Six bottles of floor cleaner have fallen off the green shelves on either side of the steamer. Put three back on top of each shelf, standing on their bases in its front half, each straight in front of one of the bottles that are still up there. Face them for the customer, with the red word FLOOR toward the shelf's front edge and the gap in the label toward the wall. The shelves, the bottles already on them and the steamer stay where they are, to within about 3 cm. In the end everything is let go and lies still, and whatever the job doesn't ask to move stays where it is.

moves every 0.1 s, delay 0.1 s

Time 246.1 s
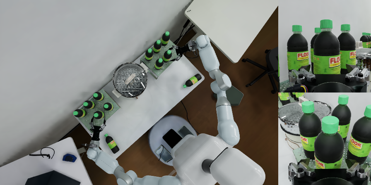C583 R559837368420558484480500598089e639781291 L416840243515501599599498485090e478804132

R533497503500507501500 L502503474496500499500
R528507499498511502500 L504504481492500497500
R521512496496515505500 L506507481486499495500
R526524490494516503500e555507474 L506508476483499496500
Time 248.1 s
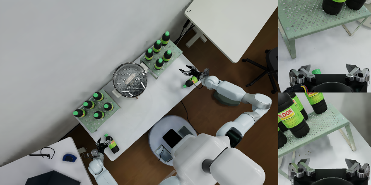C583 R598863350440555558580539545089e701775255 L424865198506582557594476525090e478776093

R517510480491517499500 L508507490492497499500
R516508481491517499500 L505506491493497499500
R515507481490516500500 L505504492493498500500
R514504483491516500500 L503504491493498500500
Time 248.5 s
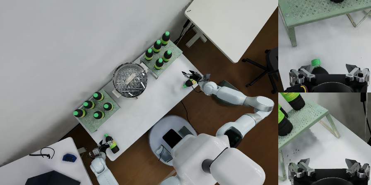C583 R606868342457564563589542518089e703775251 L427868194505588548592477532090e477772093

R515503484491517500500 L503504491494499500500
R513502484490516500500 L502504491494499500500
R513502486490516500500 L503503491494498500500
R513500488491517500500e499516491 L503502492494498501500
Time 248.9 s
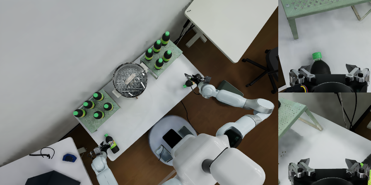C583 R613870335473574561591541490089e704778248 L429870191504591540591480536090e474763095

R512499488491517500500e498517493 L503502492494498501500
R510499489491516501500 L504503491492498500500
R509500491491516501500 L505504491491497500500
R509501492491516501500 L504503489490497500500
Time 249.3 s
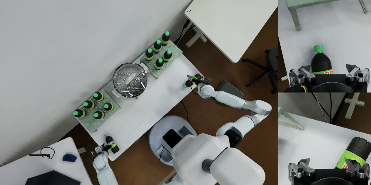C583 R620871328488583554585537462089e703783246 L430872187503595531589484542090e471754100

R509502491491515501500 L506504487489497500500
R509502492491515501500 L505504486489497501500
R509503494491514500500 L505504488489497501500
R504501498495509500500 L503502492493498500500e494479524
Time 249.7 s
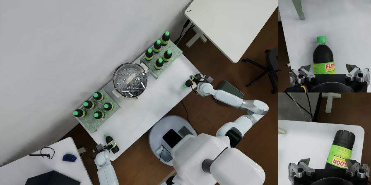C583 R624873323499590543574530440089e701787247 L432874183501598517586490550090e467744109

R503500499496508501500 L503501494494499500500
R505502496494509501500 L502502491493498500500
R506502498494510500500e496495511 L504502493494498500500
R503500500497506500500e498489512 L502501495496499500500
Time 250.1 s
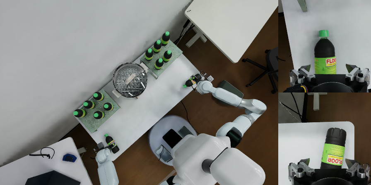C583 R626874320503594535565524428089e699789249 L433874180500600508585495553090e466738117

R504499501497505499500 L503502495496499500500e498485522
R506500499495508500500 L503502494494499500500e498483528
R505501499495509500500 L501501492493499501500
R503500500497507500500e497491511 L501501493495499501500
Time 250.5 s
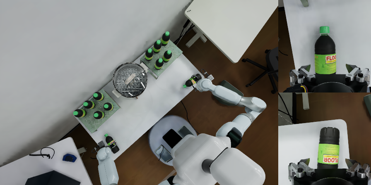C583 R628874319507596528558519421089e697787253 L435875178500600502583499555090e465733125

R500500501499503500500e499489509 L501501497e500492515
R503498504 L502501498e500492513
R502499503 L500500498
R501500502
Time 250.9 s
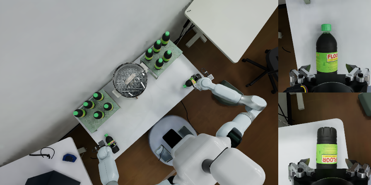C583 R628874318508596525555517418089e697785255 L435875177499600499583501556090e465731129

R501500502
hold
hold
hold
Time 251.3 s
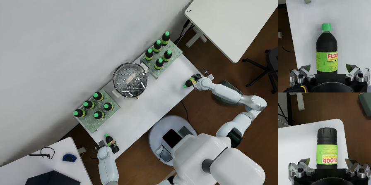C583 R628874319508596526555517418089e697786255 L435875177499600499583501556090e465730130

hold
R500511502 L503495502495500507500
R499523504 L506491504490500514500
R499527503 L509507507494502509500e500491538
R499524504 L504527503498502503500e497506539
R499516503 L498527490496500501500
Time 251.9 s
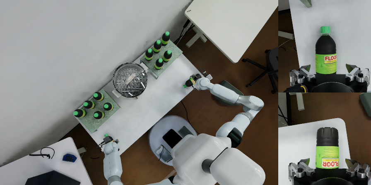C583 R629882321509596526555518418089e695789255 L436876180486599492582516555090e465728139

R500516503e496504502 L496527492
R500519504e495506502 L493530497
R502520504 L495529497e497518519
R500519504 L496522497e499513518
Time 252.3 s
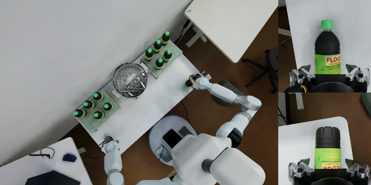C583 R630889323509596526555518418089e693792255 L435888177486598489582518555090e464735146

R498511501499501501460 L496511498500501501460
R498504499499501501460 L498504497500500501460
R498500500500500501460 L499500499500500500460
R498500500500500500460 L500500500500500500460
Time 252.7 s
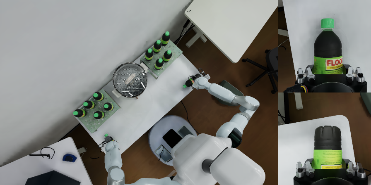C583 R630893323508596526554517418065e692795254 L434892177485598489582518554065e464738150

R498500500500500500460 L500500500500500500460
R498500499500500500460 L500500499500500500460
R499492499 L500492500
R499483499 L500483500
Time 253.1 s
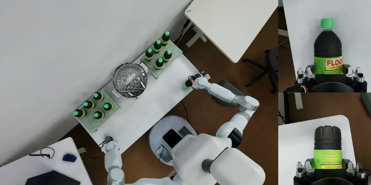C583 R630893323509596526554517418065e692794255 L434892177486598489582518554065e464737150

R500471502 L498472501
R500463505 L496465502e507470496
R500475505 L496476502e506479501
R500489505 L496490502
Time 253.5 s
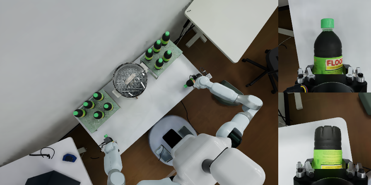C583 R629883322508597525554517417065e694790256 L435882176486598489582518555065e465730148

R501498502 L498498501
R501498501 L498499501
R501498501 L498498502
R500497502 L498498502
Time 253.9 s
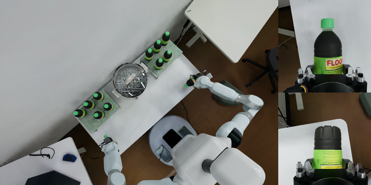C583 R629882322508596525554517418065e694789256 L435881176486598489582518554065e466728148

R499497502 L498499502
R499498502 L498499501
R499498502 L498499501
R500499501
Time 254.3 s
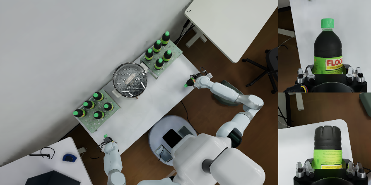C583 R629882323508596526554517418065e694788256 L435881176486598489582518554065e466728148

hold
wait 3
R488490511499504508490 L491489511508502501490
R476479523498508515490 L483477522516505502490
R472472532499509518490 L478470525519504503490
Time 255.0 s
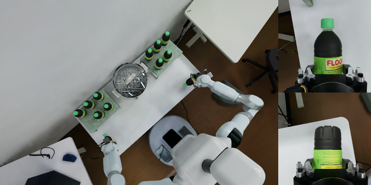C583 R626879325503597524550519416065e694789256 L432878180484599497584515553065e466727144

R472472531499509519490 L480470523519504502490
R473473530498509520490e485531492 L481471525520505503490
R473473529498509520490e479536492 L479470525520505503490e505505454
R471474527498510520490 L481471525519505503490e504510457
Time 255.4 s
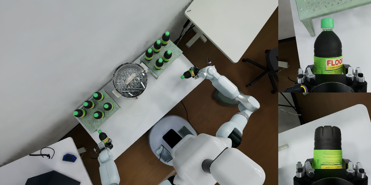C583 R616869337481595523533528410065e690797255 L423866190482595526587504548065e468723129

R471473526498509520490 L478469528519504503490
R473472527499508520490e471531498 L479469529519504503490
R474471528499508520490e465534498 L478470527519504504490
R471472526498509522490 L479470525519505504490e502518477
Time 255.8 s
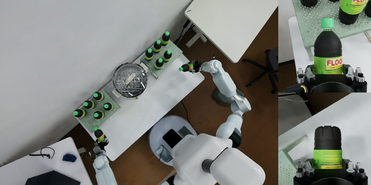C583 R606858348460588525514533407065e681807254 L416855201481584551591495542065e469727116

R471472525498508521490 L480469525519505504490e501520480
R474473525498507520490e461522505 L480468525520504505490
R475473525498507520490e455523505 L481469525520505505490
R472474525498508521490 L483475521518504505490
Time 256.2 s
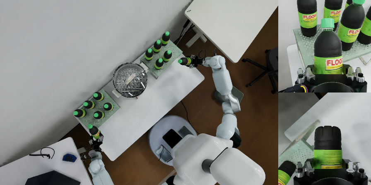C583 R597848358441576529495532405065e668816256 L408843211482566573594490532065e469734110

R473475523498507520490 L483480518515503505490
R475478523498506520490e457512506 L487485517515503504490
R477479523498506520490e451512505 L487487518515503505490
R473483521497506521490 L489492518516503506490
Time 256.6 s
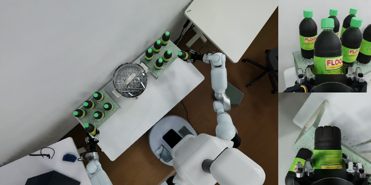C583 R589840368427559534477526406065e653821258 L402835219482546587596490525065e466741113

R473486520497506520490 L490495518517503507490e492533516
R476491520497506519490e456504503 L491500516517503507490e493540517
R477492519498506519490e452502504 L491501515517502507490
R475493518497506520490 L492505513516501508490
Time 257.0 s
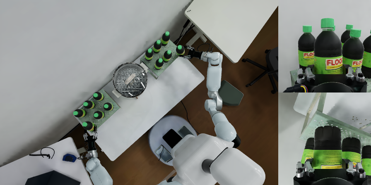C583 R582836377418541540463516408065e638823260 L399833227483522596598493519065e464754120

R477496516497505519490 L495508511515500507490
R485496509499503512490e470496503 L497508505508500504490e503534507
R489501506499502508490e471496503 L498508501503500502490e504524499
R487499507500502509490 L494502499504498501490
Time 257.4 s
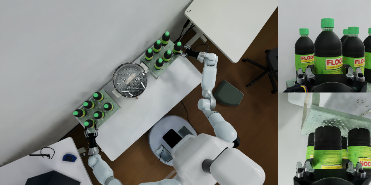C583 R576837382415526545455505411065e626823262 L398836231485505599599498516065e464768127

R488502506499502508490 L495504499503499502490
R491501504499501507490 L500504501
R494501502501500504490e487495503 L499503500
R496502501e487496503 L498502499e503511495
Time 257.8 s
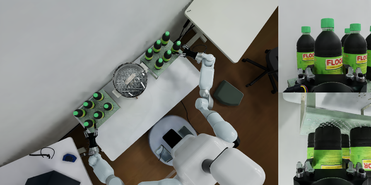C583 R574839384414520546453501412065e622821262 L397839231484503599599498516065e464773128

R495500501 L499503500e504512494
R495501500 L497502499
R496502499 L497503497
R497502499 L500503498
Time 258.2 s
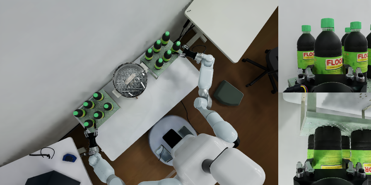C583 R573841385414519547453501412065e619821263 L397840231483502599599499517065e465776127

R497501499 L501502498
R497501499 L501502498
R498501499 L501502499
R498501499 L501502499
R497501499 L501502499
R498501499 L501502499
R498501499 L501502499
L501502499
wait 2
R499501500500500500525 L501501500500500499526
R499501500500500500525 L501501500500500499526
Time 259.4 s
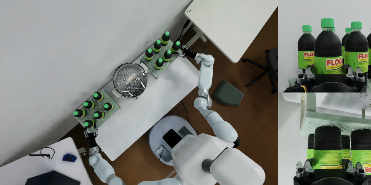C583 R573841385414518547453501412066e619821263 L397840231483501599599499517066e466777127

R500501500499500500522 L500501500500500500523
R501500500500500499507 L499498500500500500507
L499498500
L499498500
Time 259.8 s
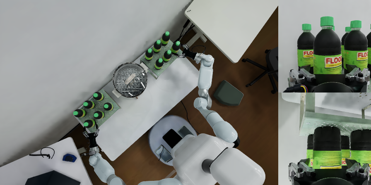C583 R573841385413518547453501412089e619821263 L397841231483502599599498517090e466777127

hold
hold
R512499495 L500501487
R523498490 L502502475
R530492485 L506498467
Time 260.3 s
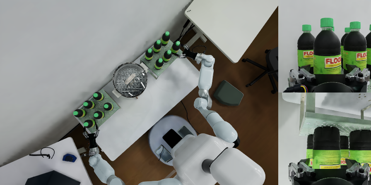C583 R575841383413519546453501412089e620821262 L397840228484502599599498517090e466776125

R529488483 L512492470
R524487485 L513490476e508492465
R522477480 L519477479e512484455
R523464475 L523461478
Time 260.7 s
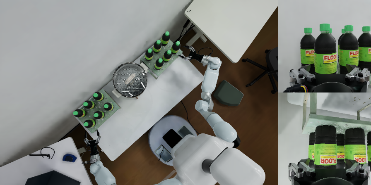C583 R585836376413519546453501412089e623825258 L401838216484503599599499516090e468772113

R515473484 L516469488
R505492495 L508487500
R499501499 L506500505
L502501502
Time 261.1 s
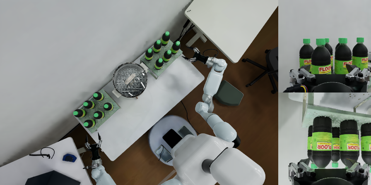C583 R590828371414519547453502412089e624827254 L405829211483502598598498517090e471765101

L502501501
hold
hold
hold
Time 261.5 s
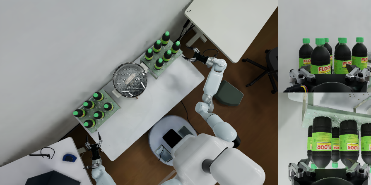C583 R590828371414519547453502412089e624827254 L406829211483502599599498517090e471765101

hold
hold
hold
hold
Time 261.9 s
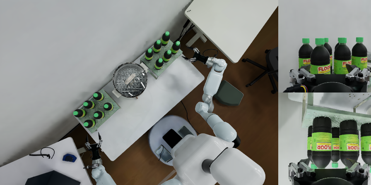C583 R590828371414519547453501412089e624827254 L406829211483502599599498517090e471765101

hold
hold
hold
hold
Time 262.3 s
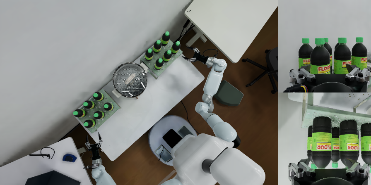C583 R590828371414519547453501412089e624827254 L406829211483502599599498517090e471765101

done
